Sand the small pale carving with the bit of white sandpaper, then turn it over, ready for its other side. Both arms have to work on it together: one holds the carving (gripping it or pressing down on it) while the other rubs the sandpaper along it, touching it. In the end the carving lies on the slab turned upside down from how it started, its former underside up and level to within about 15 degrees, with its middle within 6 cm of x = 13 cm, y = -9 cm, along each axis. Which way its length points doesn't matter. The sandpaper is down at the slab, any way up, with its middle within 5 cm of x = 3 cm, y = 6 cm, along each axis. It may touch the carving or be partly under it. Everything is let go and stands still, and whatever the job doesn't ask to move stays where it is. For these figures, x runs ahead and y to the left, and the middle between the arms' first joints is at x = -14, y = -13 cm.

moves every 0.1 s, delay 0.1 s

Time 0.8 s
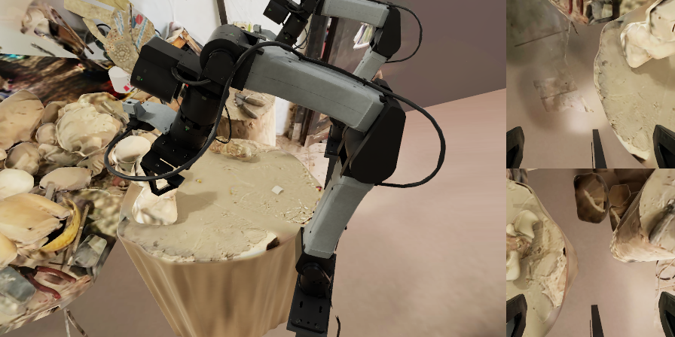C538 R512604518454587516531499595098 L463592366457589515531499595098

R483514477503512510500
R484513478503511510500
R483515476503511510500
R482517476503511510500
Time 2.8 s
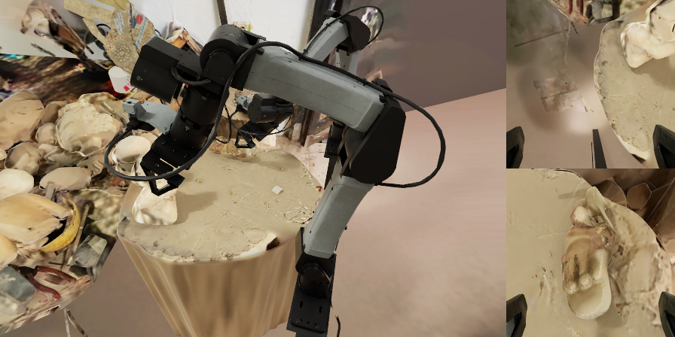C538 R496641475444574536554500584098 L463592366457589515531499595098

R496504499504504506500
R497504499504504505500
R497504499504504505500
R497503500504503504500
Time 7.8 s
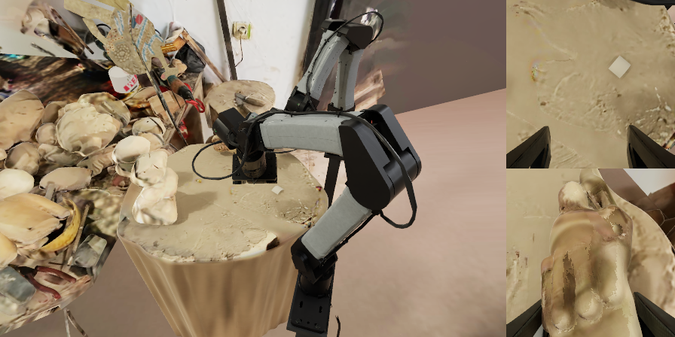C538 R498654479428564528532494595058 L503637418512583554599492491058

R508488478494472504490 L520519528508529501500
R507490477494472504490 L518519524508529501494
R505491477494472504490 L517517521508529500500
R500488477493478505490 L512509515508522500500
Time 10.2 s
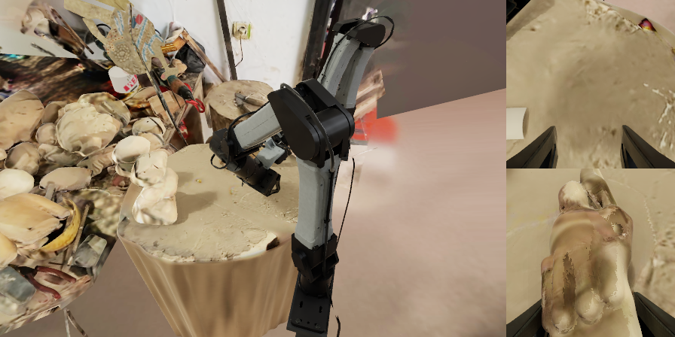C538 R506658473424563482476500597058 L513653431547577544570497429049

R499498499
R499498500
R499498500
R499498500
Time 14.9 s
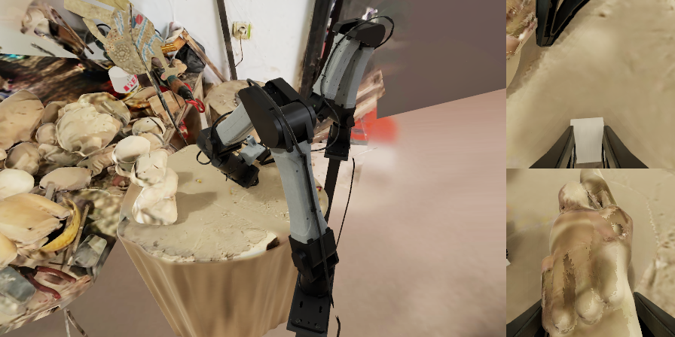C538 R506658473424562481476501597058 L501662447545577545572498431022

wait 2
L500484501501500499490
L499469502502499498490
L494449510506497495490
L488430520511495494490
L478423534516492492490
L473425540518490490490
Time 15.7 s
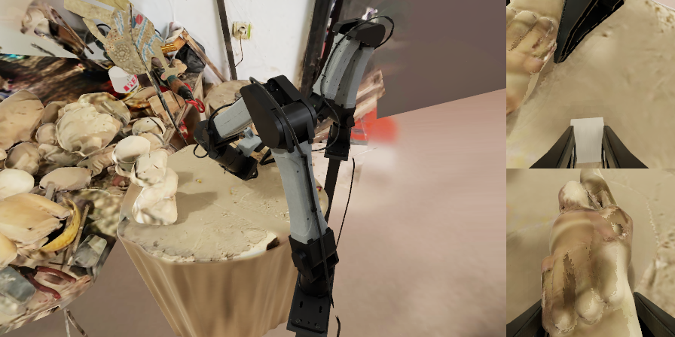C538 R506658473424562481476501597058 L499653450547575547574496433022

L474447539517490489490
L479469534515492488490
L483488529512493488490
L483493526511494490490
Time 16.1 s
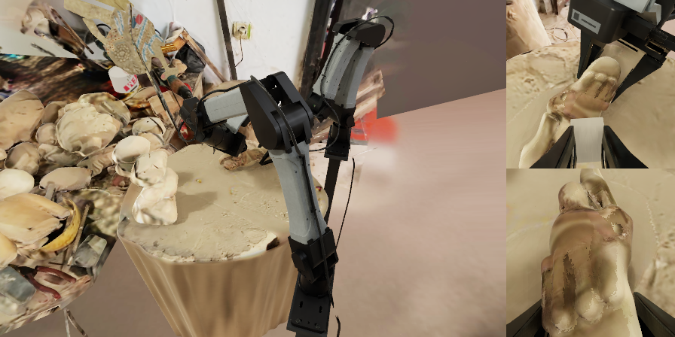C538 R506658473424562481476501597058 L492640460547563561580498440022

L485487522511496495490
L486485519512497497490
L488487516511497498490
L489492514510498498490
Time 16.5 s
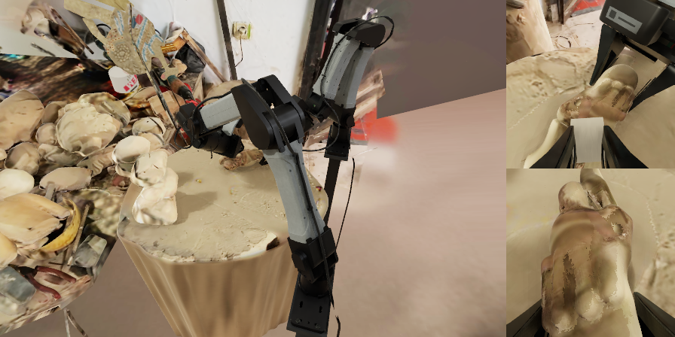C538 R506658473424562481476501597058 L489642465549557566583494444022

L491497512509498498490
L492500509508498498490
L493501508508498498490
L492500508508498498490
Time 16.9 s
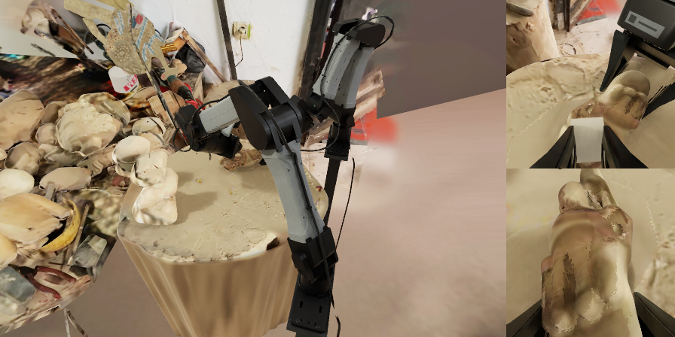C538 R506658473424562481476501597058 L488643467548554569584495445022

L492497507507499499490
L493494506507499500490
L495492504506500500490
L496492503506500500490
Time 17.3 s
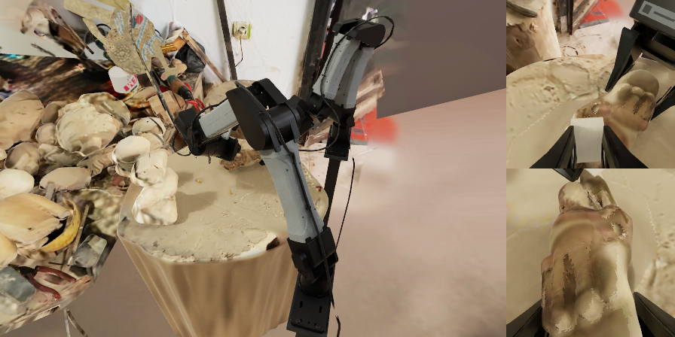C538 R506658473424562481476501597058 L487645468548551571585495447022

L496492503505500500490
L496492503505500501490
L496492502504500501490
L498494502
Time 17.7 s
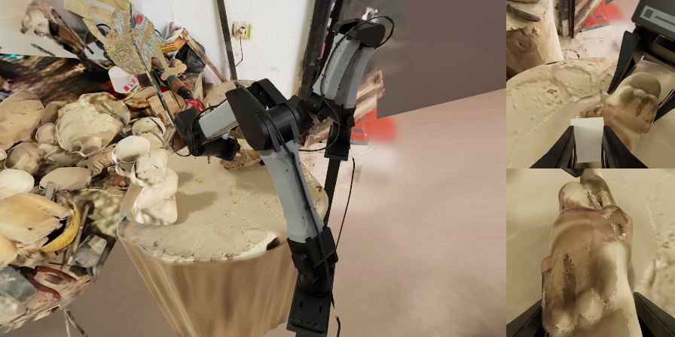C538 R506658473424562481476501597058 L487644469548549573585496447022

L499496501
L500497500
L500498500
hold
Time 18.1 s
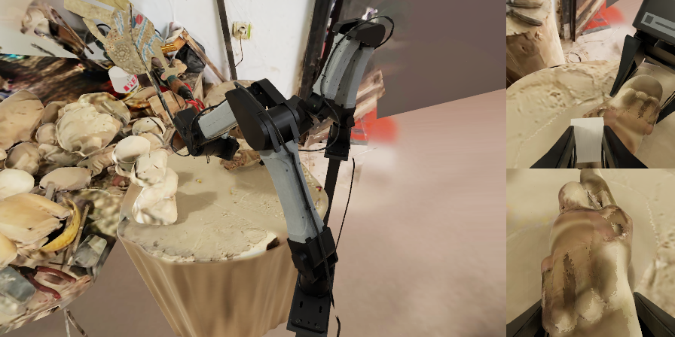C538 R506658473424562481476501597058 L486644469548548574585497447022

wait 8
L498503502
L496508504
L496513503
L496517503
L506518503
L516517504
L529516507
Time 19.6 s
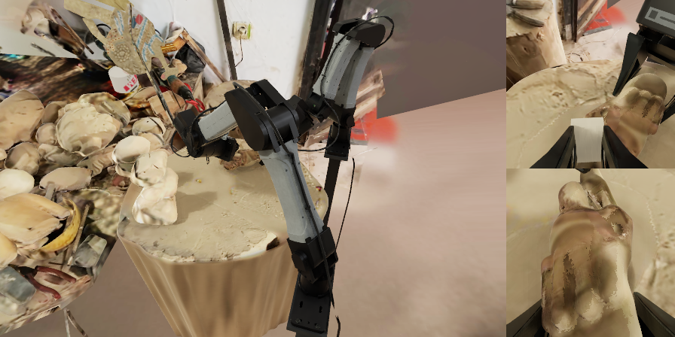C538 R506658473424562481476501597058 L486646469547547574585498447022

L537509513
R499498499 L538506514
R499499499 L535509513
R499499499 L507508507497499500490
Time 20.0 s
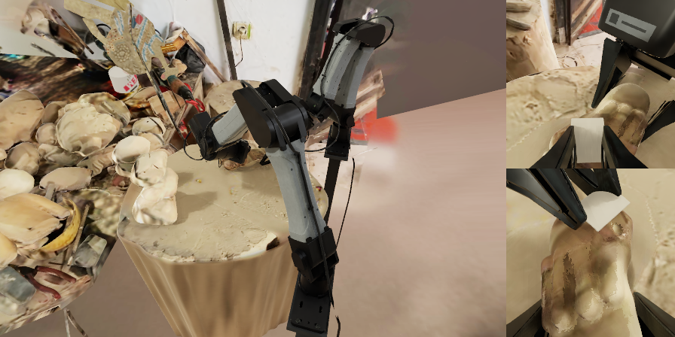C538 R507658473424563481476500597058 L497647471550546574584498445022

R499499499 L482506501497497501490
R499499499 L463504495497496501490
R499499499 L454504493498497502490
R499499499 L463509493
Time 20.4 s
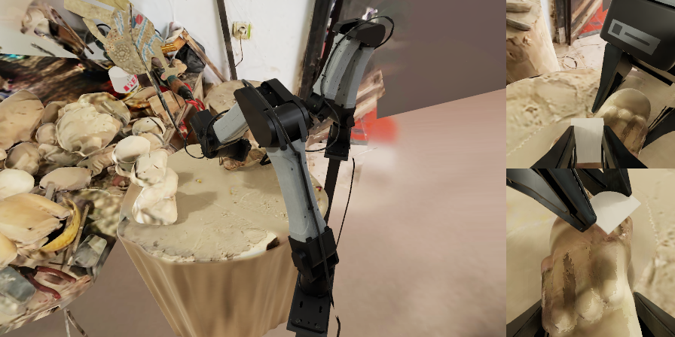C538 R507658473424563481476500597058 L493646471548546575585498447022

R499499499 L475512493497502499490
R499499499 L503512497497503498490
L522509502498504498490
L537509506499503498490
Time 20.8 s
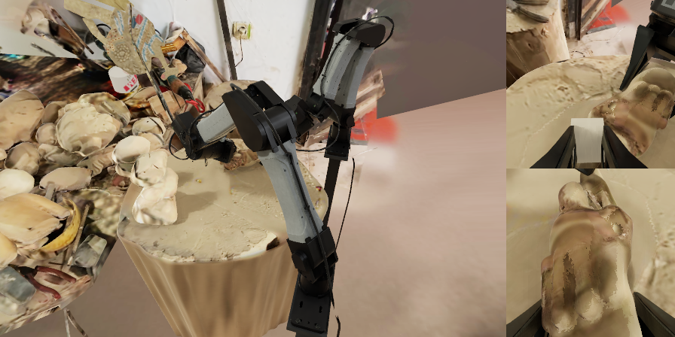C538 R506658473424562481476500597058 L484647469546548575586498449022

L544505511
L543505512
R499499499 L536509512
L506508507497498501490
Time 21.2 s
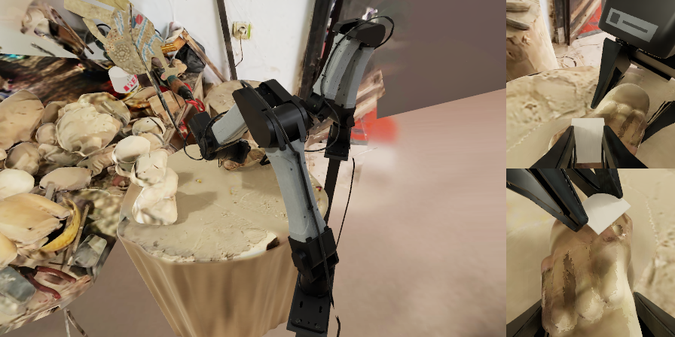C538 R506658473424562481476500597058 L497647471550545574583498445022

L482506501497496502490
L464504495497496502490
L454503493497497502490
L460508493498499501490
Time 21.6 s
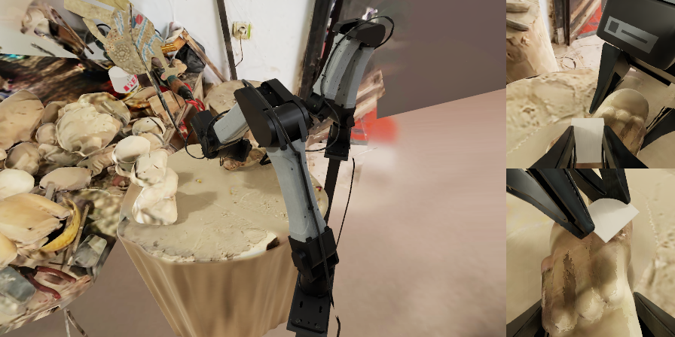C538 R506658473424562481476500597058 L494646471548546575585498447022

L474512493497501500490
L503514496497503498490
L523511502498504498490
L536509507499503499490
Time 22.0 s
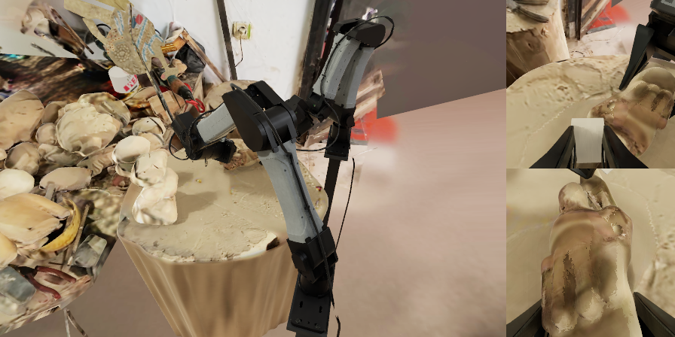C538 R506658473424562481476500597058 L484647469545548575586498449022

L545507511
L542505512
L536508512
L506508506497498500490
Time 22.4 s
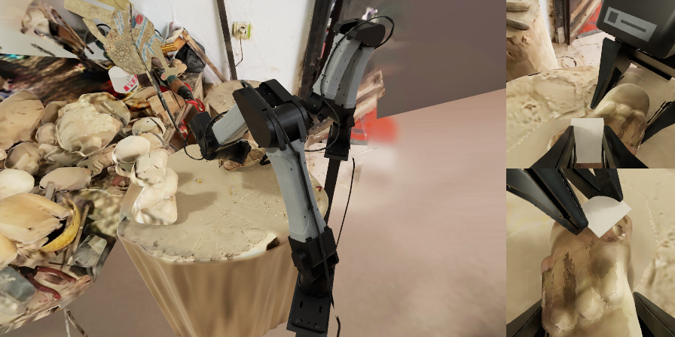C538 R506658473424562481476500597058 L495647471549546574584498445022

L482505501497496501490
L463504495497496501490
L453503493497497502490
L461508493
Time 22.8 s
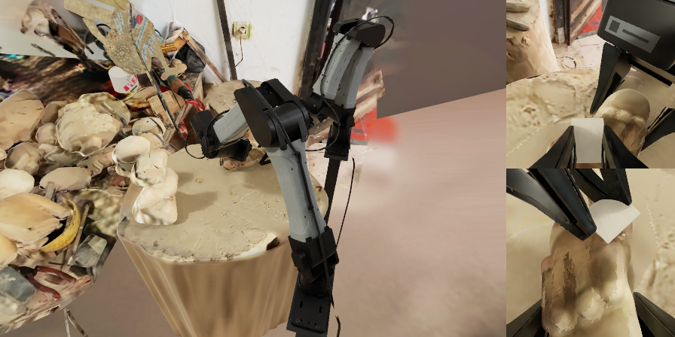C538 R506658473424562481476501597058 L493646471548546575585498447022

L475512492497502499490
L493503484495500498490
L501490478494496499490
L503487481495496500490
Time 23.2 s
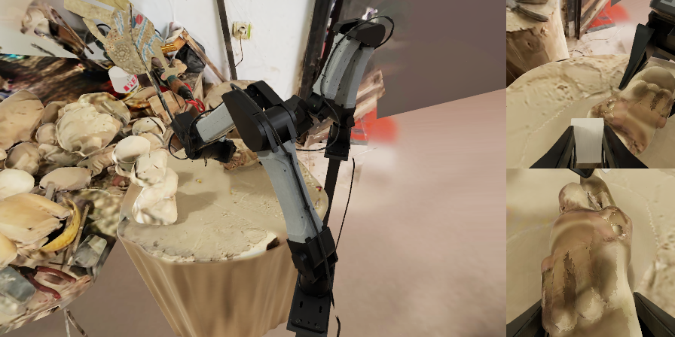C538 R506658472424562481476501597058 L484646468546549575586497449022

L504483474495493502490
L502485469494490503490
L504492460491487503490
R500491500 L503496458490486503490
